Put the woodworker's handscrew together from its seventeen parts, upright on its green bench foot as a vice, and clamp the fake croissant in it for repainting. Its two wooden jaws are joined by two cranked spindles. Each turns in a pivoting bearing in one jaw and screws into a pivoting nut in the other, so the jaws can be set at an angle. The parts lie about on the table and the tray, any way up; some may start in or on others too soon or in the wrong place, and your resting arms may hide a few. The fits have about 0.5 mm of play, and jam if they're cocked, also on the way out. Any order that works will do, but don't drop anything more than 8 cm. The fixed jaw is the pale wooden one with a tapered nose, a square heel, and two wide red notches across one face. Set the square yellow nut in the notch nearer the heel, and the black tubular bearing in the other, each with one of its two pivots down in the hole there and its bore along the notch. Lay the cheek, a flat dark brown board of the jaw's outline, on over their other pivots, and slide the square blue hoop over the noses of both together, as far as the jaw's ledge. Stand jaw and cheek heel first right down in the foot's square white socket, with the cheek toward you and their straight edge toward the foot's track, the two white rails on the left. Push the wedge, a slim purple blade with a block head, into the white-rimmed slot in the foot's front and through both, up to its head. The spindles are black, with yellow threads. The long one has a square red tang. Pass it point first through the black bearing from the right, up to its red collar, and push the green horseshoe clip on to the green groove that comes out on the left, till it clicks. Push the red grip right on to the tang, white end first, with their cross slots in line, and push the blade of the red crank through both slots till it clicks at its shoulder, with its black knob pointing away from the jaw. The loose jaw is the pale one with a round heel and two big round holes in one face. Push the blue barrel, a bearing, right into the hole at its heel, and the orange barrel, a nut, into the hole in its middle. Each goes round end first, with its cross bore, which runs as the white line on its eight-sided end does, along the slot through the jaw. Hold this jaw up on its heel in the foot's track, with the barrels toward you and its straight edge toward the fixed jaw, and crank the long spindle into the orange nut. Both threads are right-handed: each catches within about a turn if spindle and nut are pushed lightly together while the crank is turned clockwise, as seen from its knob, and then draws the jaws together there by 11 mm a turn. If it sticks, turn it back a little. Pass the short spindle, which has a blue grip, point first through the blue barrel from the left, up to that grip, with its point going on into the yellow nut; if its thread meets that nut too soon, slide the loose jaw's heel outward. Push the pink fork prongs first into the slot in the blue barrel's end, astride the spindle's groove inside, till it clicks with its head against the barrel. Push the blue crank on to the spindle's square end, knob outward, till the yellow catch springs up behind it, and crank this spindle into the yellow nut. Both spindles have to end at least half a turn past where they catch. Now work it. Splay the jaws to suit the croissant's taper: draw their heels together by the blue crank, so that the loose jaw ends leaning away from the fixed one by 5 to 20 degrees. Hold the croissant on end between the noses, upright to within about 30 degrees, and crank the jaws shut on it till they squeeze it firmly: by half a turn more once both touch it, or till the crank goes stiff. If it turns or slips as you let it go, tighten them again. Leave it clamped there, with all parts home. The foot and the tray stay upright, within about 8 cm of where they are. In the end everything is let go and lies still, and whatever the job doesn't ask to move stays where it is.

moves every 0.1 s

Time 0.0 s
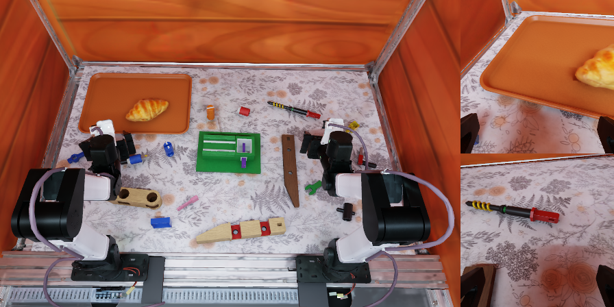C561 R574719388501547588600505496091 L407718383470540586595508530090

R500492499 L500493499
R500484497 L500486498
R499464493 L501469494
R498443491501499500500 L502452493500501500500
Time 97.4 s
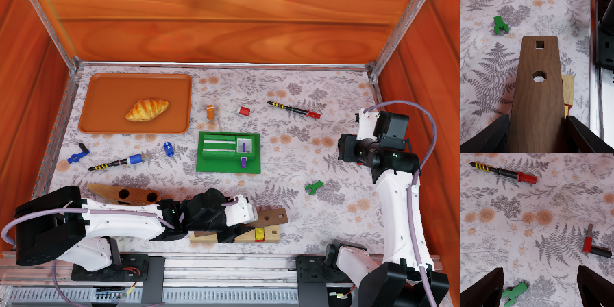C561 R584690362500577564600502499060 L518714314581556517519502402042

L504497494501508491490
L504496495501507490490
L505493496501506490490
L505492495501505490490
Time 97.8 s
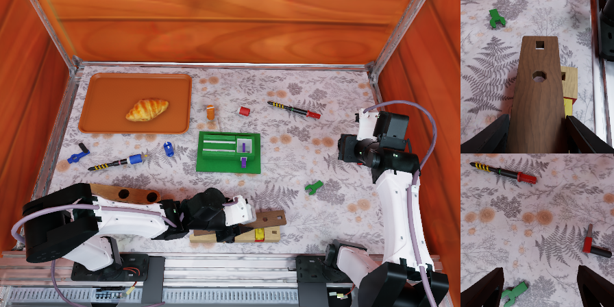C561 R584690362500577564600502499060 L518718314582556515516502401042

L505491494501505490490
L505491493501505490490
L505490493501505490490
L504488493501504491490
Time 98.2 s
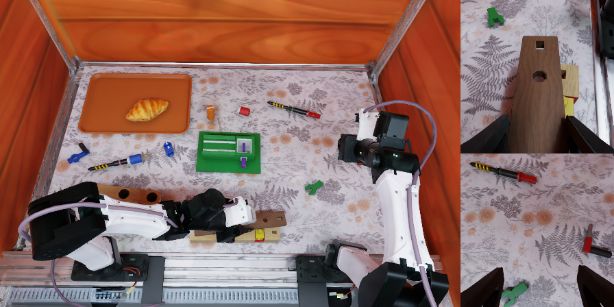C561 R584690362500577564600502499060 L518720314582555514516502401042

L504486493501504491490
L504485493500504491490
L504486493500504491490
L504486493500504491490
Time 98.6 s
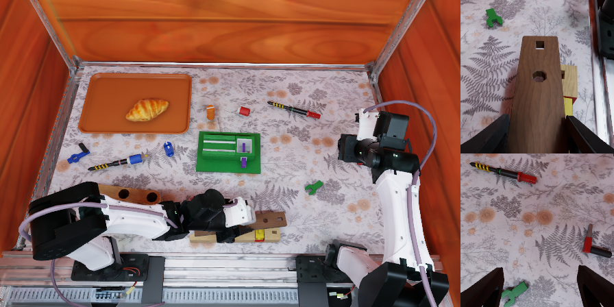C561 R584690362500577564600502499060 L518720314583555514515502401042

L504486495501503492490
L505485497501502492490
L505485499501501493490
L503488500501501495490
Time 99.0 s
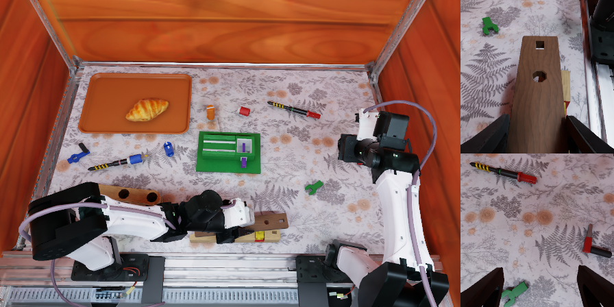C561 R584690362500577564600502499060 L518718313585551511512501401042

L502491500501500497490
L500495500
L499500501
L499502500
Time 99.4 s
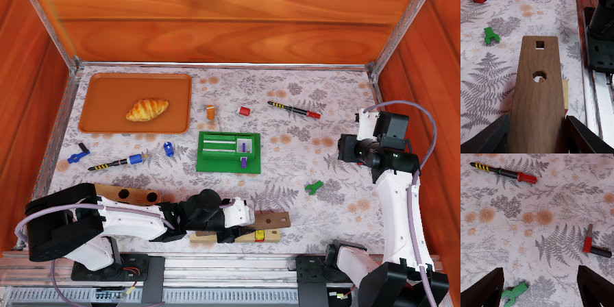C561 R584690362500577564600502499060 L519716313587548511512502401042

L499503500
L499503500
L499503501
L499503501
L499503501
L499503500
L499502500
L499502500
L499502501
L499502501
L499502501
L499505500
L499508500
L499508500
L500509501
L501509502
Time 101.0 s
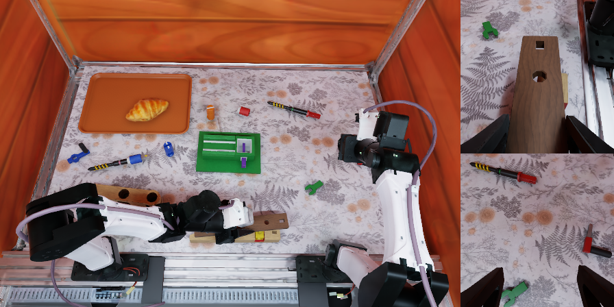C561 R584690362500577564600502499060 L518717312586549511512502401042

L502507502
L502504502
L503500503
L503500502
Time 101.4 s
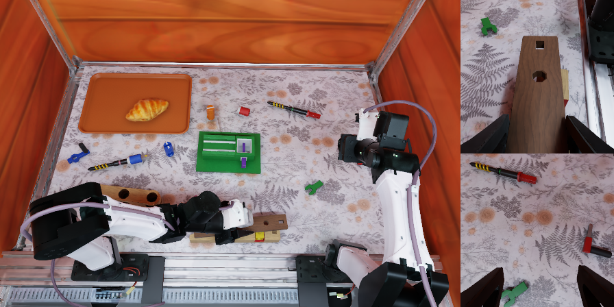C561 R584690362500577564600502499060 L518719312586550511512501401042

L503500502
L503501502
L502501502
L501500502
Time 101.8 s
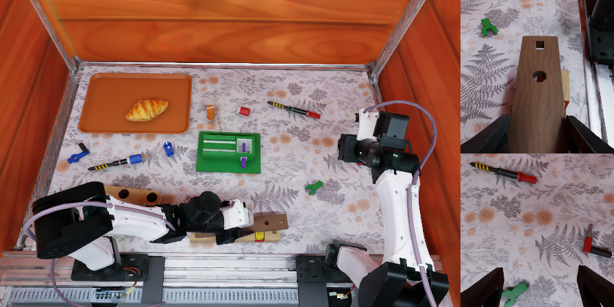C561 R584690362500577564600502499060 L519719312586549511512502401042

L501499501
hold
hold
hold
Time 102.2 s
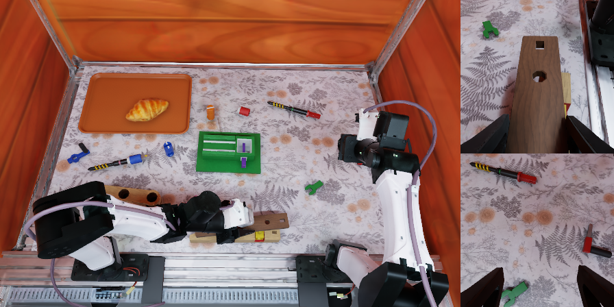C561 R584690362500577564600502499060 L519719313587548512512502401042

hold
L500504500
L500507499
L500508499
L500504500
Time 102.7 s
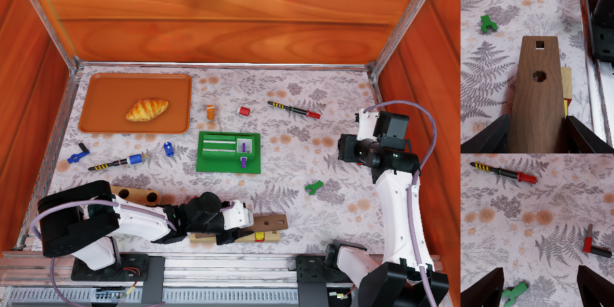C561 R584690362500577564600502499060 L518721313586549511512501401042

hold
L501497500
hold
hold
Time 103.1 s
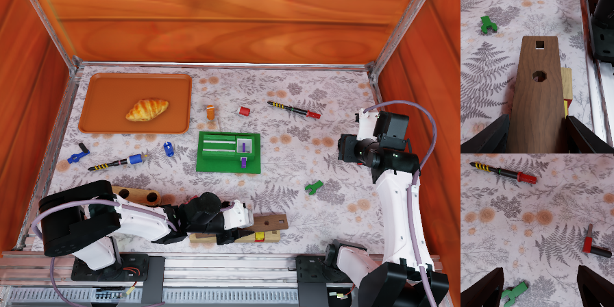C561 R584690362500577564600502499060 L519721313587549511512502401042

hold
L500502500
L500506500
L500509500
L500509500
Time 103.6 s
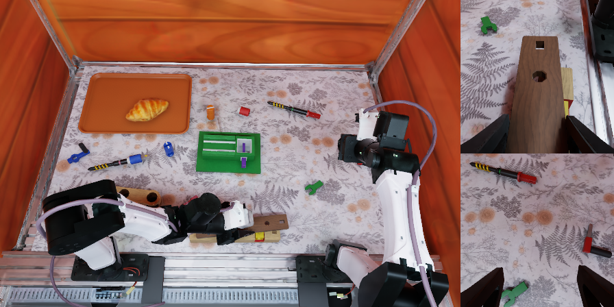C561 R584690362500577564600502499060 L519722313587547512512502401042

L499507500
L498508499
L497508499499500503490
L497509499499500503490
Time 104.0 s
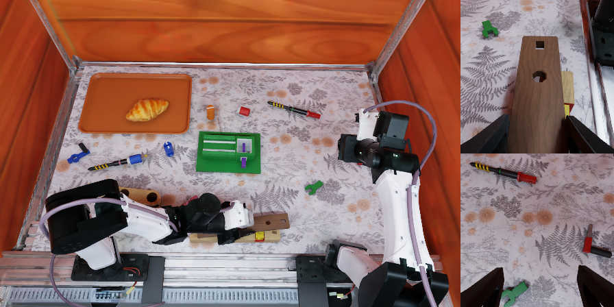C561 R584690362500577564600502499060 L520721313588546512512502401042

L497509499499500503490
L497508498499500503490
L496509498498500504490
L496509498498500504490
L496509498498500504490
L496508498498500504490
L497504498499500503490
L498496499
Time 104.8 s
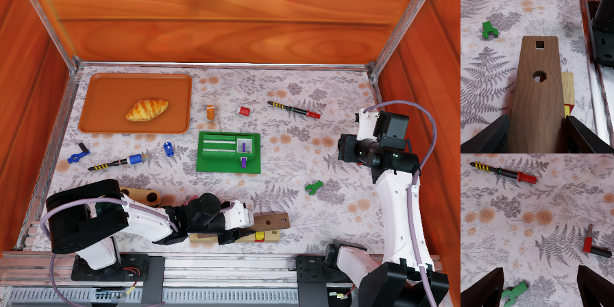C561 R584690362500577564600502499060 L520721313588546512512502401042

L498491499499500502490
L498492499
L501491499
L502490500
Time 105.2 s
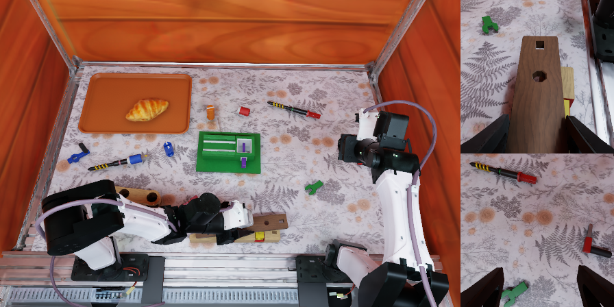C561 R584690362500577564600502499060 L519722313587548512513502401042

L503490500
L502490500
L503490500
L503490500
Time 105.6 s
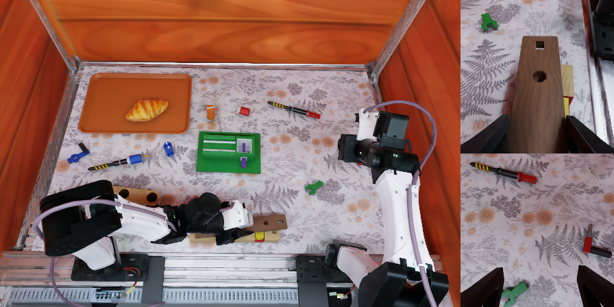C561 R584690362500577564600502499060 L518722313586550512513502401042

L504490501
L504490501501500497490
L505490501501500496490
L505491502501500496490
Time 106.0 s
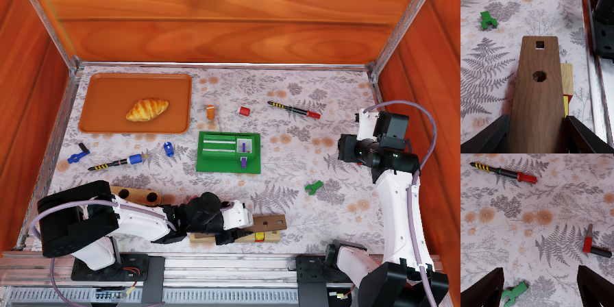C561 R584690362500577564600502499060 L518722313586550512513501401042

L505491502502500496490
L505491502502500496490
L505491502502500496490
L505491503501500496490
L505491502501500496490
L505492501501500496490
L503494500501500497490
L502496501
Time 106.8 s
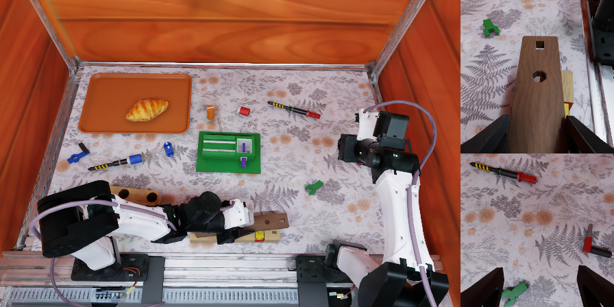C561 R584690362500577564600502499060 L519720313587548512513502401042

L500498501
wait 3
L499503499500500501490
L498506499499500502490
L498505499
L497505499
L497505499
L497506499
L497506499
L497505499
L498505499
L498505499
L498505499
L498505500
L498505500
L498505499
L498505499
L498505499
L498505500
L498505499
L498504499
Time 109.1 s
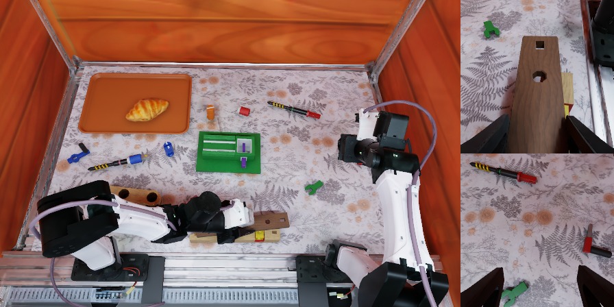C561 R584690362500577564600502499060 L519720313587547512513502401042

L498504499
L498504500
L499503500
L499502499
L499502499
L499502500
L499502500
L499502500
L499505499
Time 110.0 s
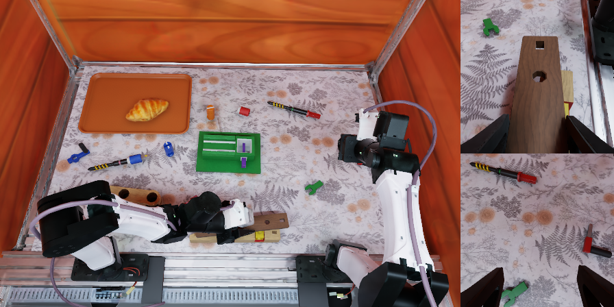C561 R584690362500577564600502499060 L519720313587548512513502401042

L499508499
L500506499
L501504500
L500507500
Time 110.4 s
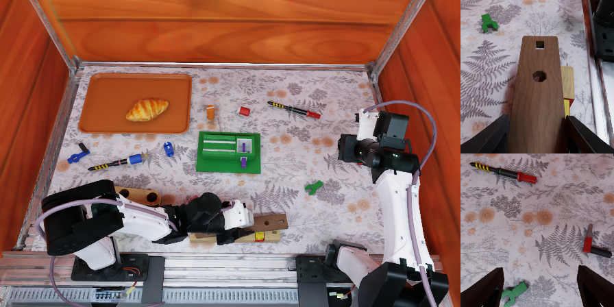C561 R584690362500577564600502499060 L519722313587548512513501401042

L499507500
L498507500
L496508500
L497508499
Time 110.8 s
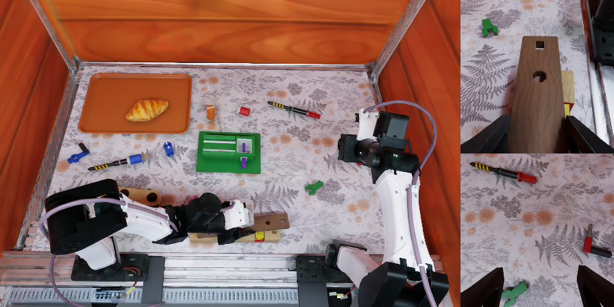C561 R584690362500577564600502499060 L520722313588547512513501401042

L497508499
L497508499
L496508499
L496508499
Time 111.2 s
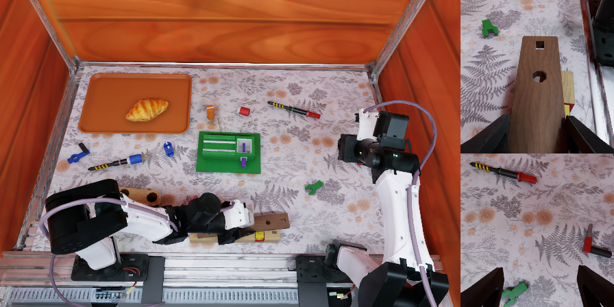C561 R584690362500577564600502499060 L520722313588546512513502401042

L496508499500500503490
L496508499500500503490
L496508499500500503490
L497504500
L498496500
L498491500500500502490
L498492500
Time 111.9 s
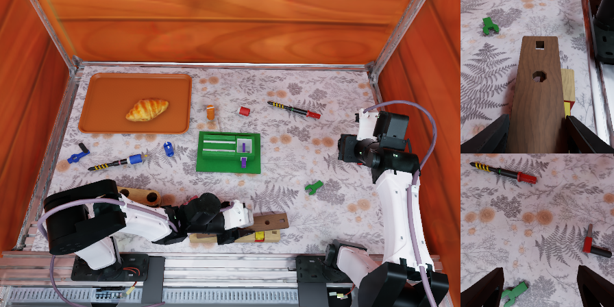C561 R584690362500577564600502499060 L519722313587547512513502401042

L500491501
L502490501
L502490501
L502490500
L502490500
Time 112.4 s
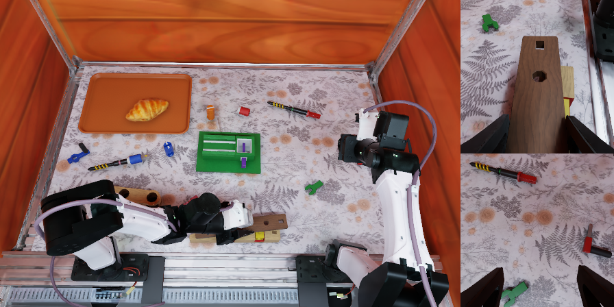C561 R584690362500577564600502499060 L518722313586549512513501401042

L503490501
L504490502
L505490502501500497490
L505491502501500496490
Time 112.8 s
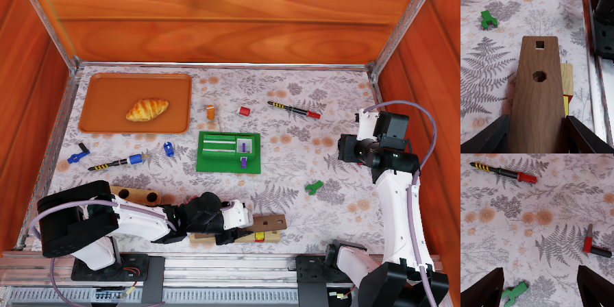C561 R584690362500577564600502499060 L518722313585551512513501401042

L505491502501500496490
L505491502502500496490
L505491501502500496490
L504491501501500496490
L504492502501500497490
L504492502501500497490
L503494501501500497490
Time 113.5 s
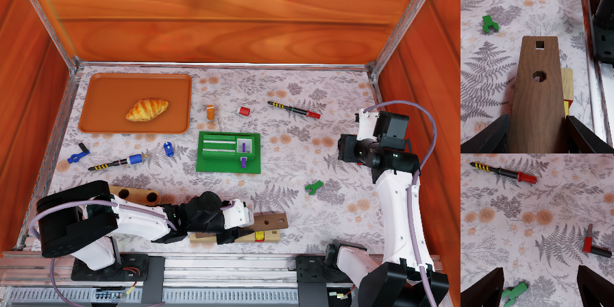C561 R584690362500577564600502499060 L519720313586549512513501401042

L502496500
hold
hold
L499502500
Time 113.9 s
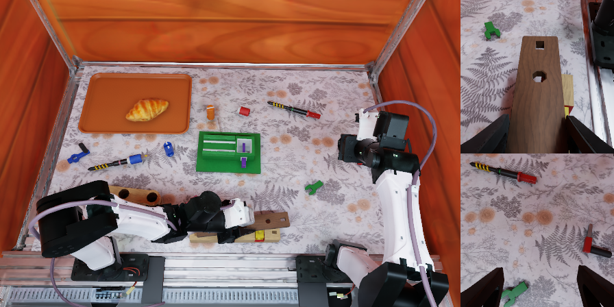C561 R584690362500577564600502499060 L519719314587547512513502401042

L498502500
L498502500
L498502500
L499502499
L499502499
L498505499
L496508499500500502490
L497507499
L496508499
L496508499
L496508499
L496508498
L496508499
L496508498
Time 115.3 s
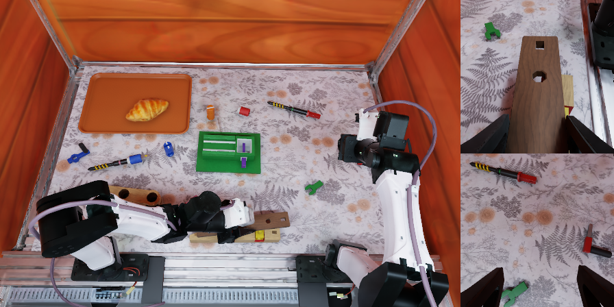C561 R584690362500577564600502499060 L519719313587547512513502401042

L497507499
L498506499
L499504500
L499504500
L500504500
L500503499
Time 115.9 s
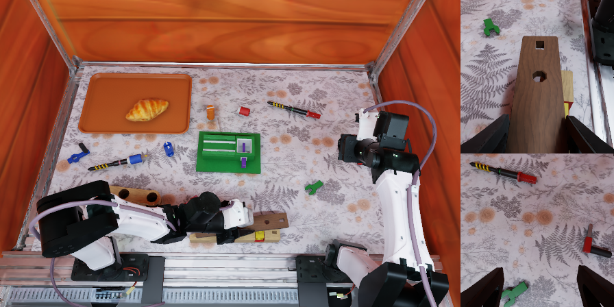C561 R584690362500577564600502499060 L519720313587548512513502401042

L500503499
hold
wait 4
L500502500
L500505501
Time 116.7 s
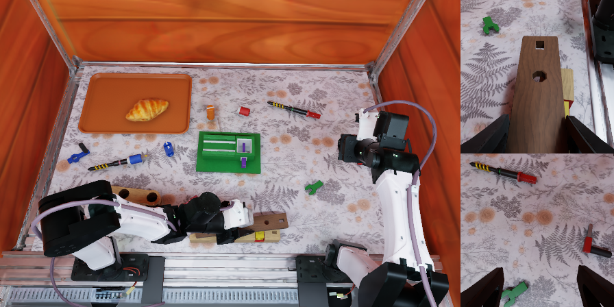C561 R584690362500577564600502499060 L519721313587548512513502401042

L500508500
L500508500
L500506500
L498507499
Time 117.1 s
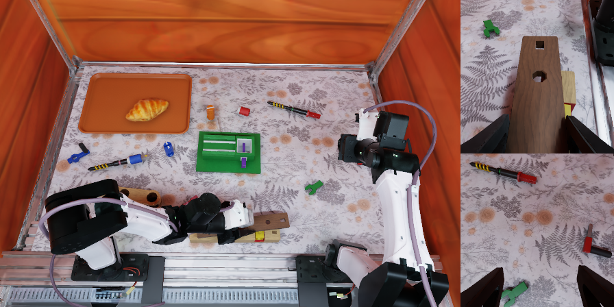C561 R584690362500577564600502499060 L520721314588546513513502401042

L497508498
L497508498499500503490
L496508499499500503490
L496509499499500503490
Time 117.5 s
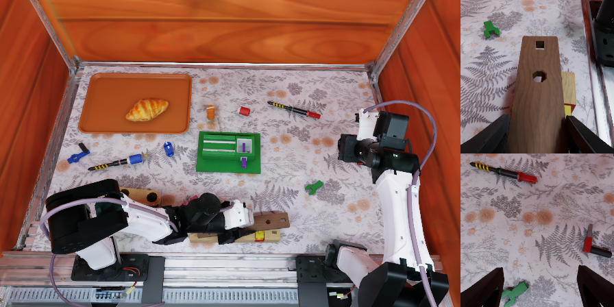C561 R584690362500577564600502499060 L520721314588546513513502401042

L496508499499500503490
L497508498499500503490
L497504498499500503490
L498496499
L498492500
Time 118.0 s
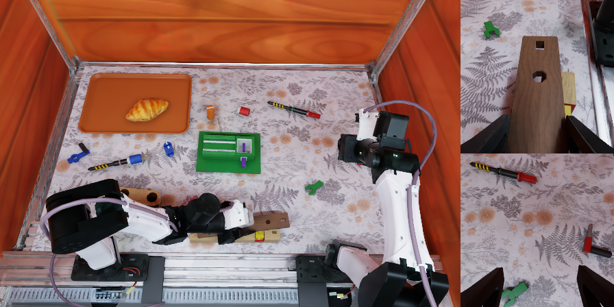C561 R584690362500577564600502499060 L520721314588545513513502401042

L498492500
L500491500
L502491501
L502490501
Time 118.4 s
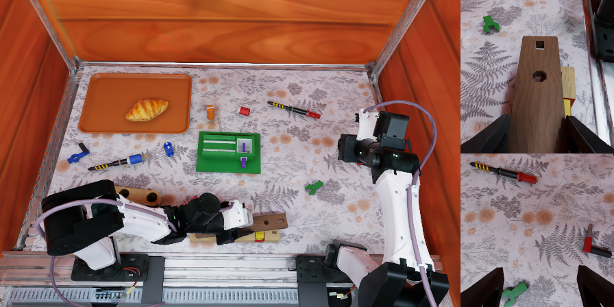C561 R584690362500577564600502499060 L519722313587548513513502401042

L502490501
L502490501
L503490501
L504490502
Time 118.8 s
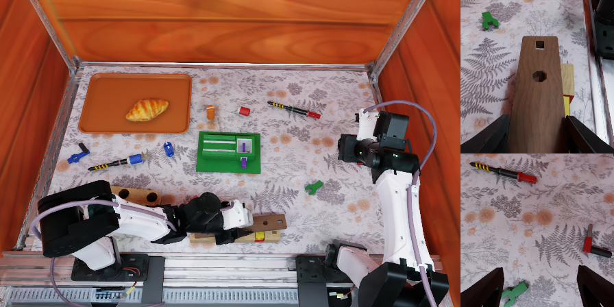C561 R584690362500577564600502499060 L518722313586550512513501401042

L505491502501500496490
L505491502501500496490
L505491502501500496490
L505491501501500496490
L505491501501500496490
L504492501501500496490
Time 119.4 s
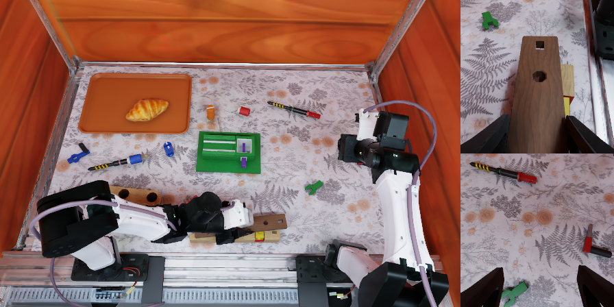C561 R584690362500577564600502499060 L518722313586550512513502401042

L504492502501500496490
L503493501501500497490
L502496500
L501497500
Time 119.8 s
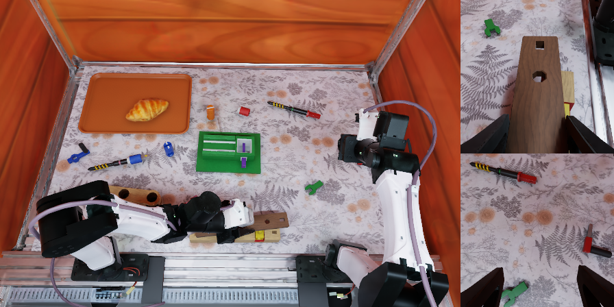C561 R584690362500577564600502499060 L519720314587548513513502401042

hold
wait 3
L499503499
L498506498499500502490
L498506498
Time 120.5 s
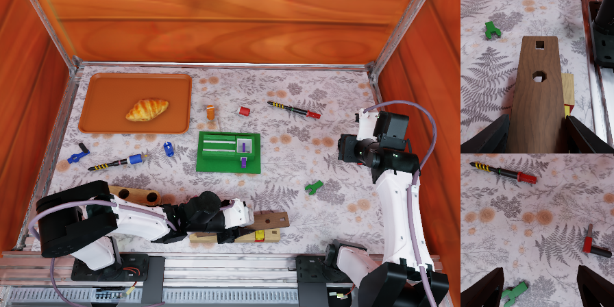C561 R584690362500577564600502499060 L519719314587547513513502401042

L497507499
L497506499
L497507499
L497507499
L497507499
L497506499
L497506499
L498506499
L498506499
L498506499
L498506499
L498506499
L498506499
L498506500
L498506499
L498505499
L498504499
L498502500
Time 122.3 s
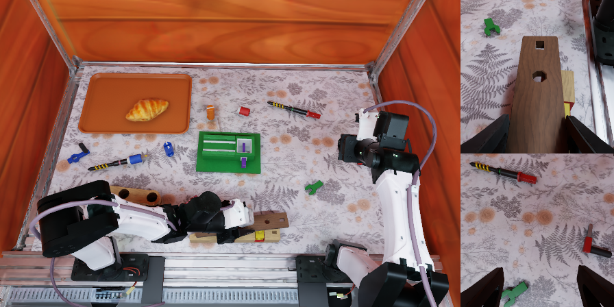C561 R584690362500577564600502499060 L519720313587548513513502401042

L499502500
hold
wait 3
L499503500
L499506500
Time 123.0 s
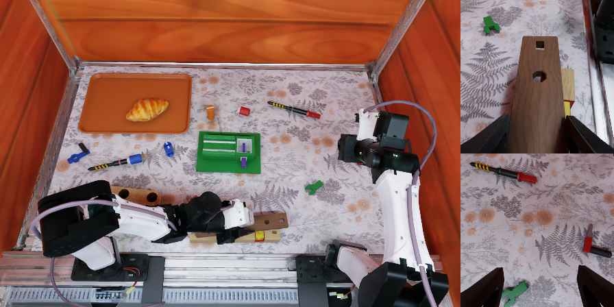C561 R584690362500577564600502499060 L519721313586549512513502401042

L499506500
L500505500
L500507500
L499507500
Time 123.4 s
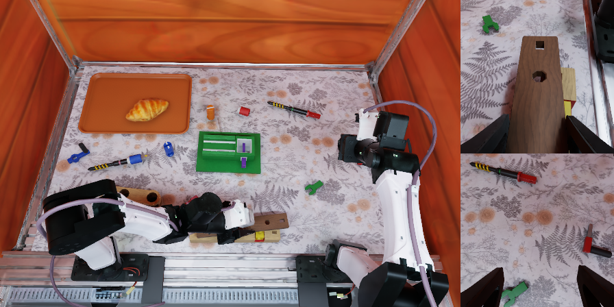C561 R584690362500577564600502499060 L519722314587548512513502401042

L498507499
L496507499
L496507499
L496507499
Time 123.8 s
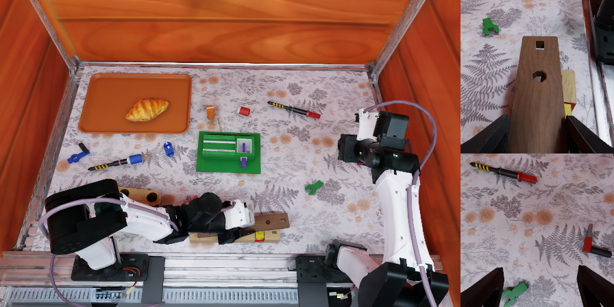C561 R584690362500577564600502499060 L520722314587547512513502401042

L496507499
L496507499
L496507499
L496508499
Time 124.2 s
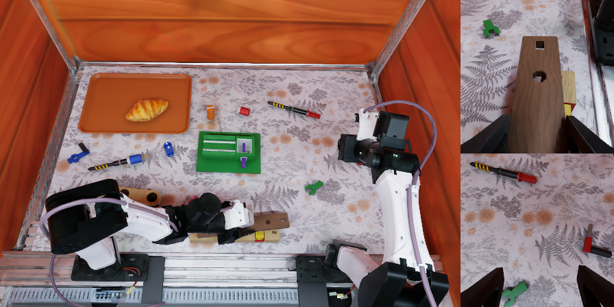C561 R584690362500577564600502499060 L520722314588546513513502401042

L496508499
L496508499499500503490
L496508499499500503490
L497504499499500503490
L498495499
L498491499499500502490
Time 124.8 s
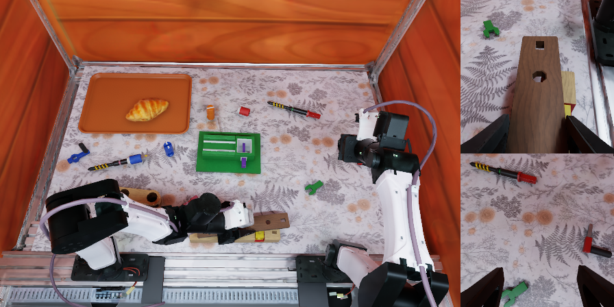C561 R584690362500577564600502499060 L519722314588546513513502401042

L498491499
L500491500
L501490501
L502490501
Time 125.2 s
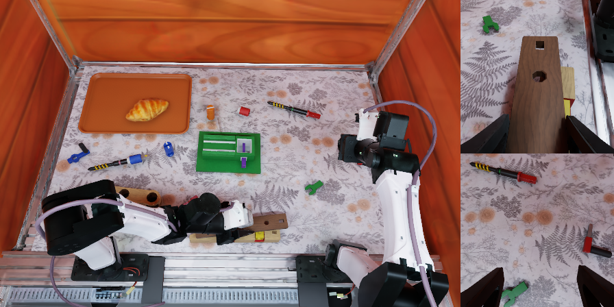C561 R584690362500577564600502499060 L519722313587548512513502401042

L502490501
L502490501
L503490501
L504490501
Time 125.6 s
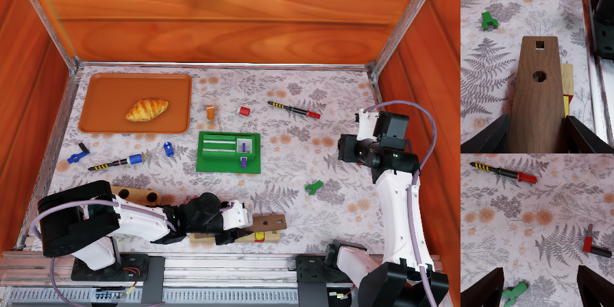C561 R584690362500577564600502499060 L518722313586550512513501401042

L505490502
L505491502501500497490
L505491502501500496490
L505491502501500496490
